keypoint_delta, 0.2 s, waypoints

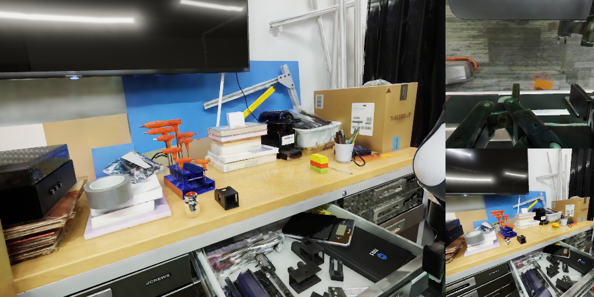R 418 387 362, 0 100 -1, -91 -1 -40, 56. Camera 652, -2 23 97, 100 7 0

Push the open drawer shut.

R502513500496499503505500505
